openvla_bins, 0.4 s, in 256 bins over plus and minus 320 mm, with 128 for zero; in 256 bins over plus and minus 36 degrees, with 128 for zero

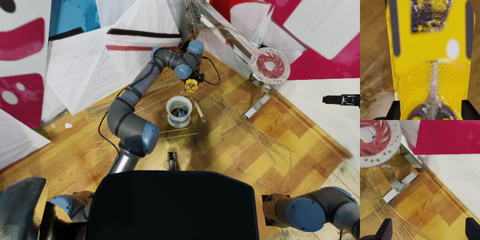R 552 -71 633, 3 -13 99, 100 2 -2, 88. L 74 -232 1151, 0 38 93, 99 11 -4, 76. Camera 986, 0 -37 -93

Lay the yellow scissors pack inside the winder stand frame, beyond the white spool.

128 128 128 128 128 128 255 128 128 128 128 128 128 191
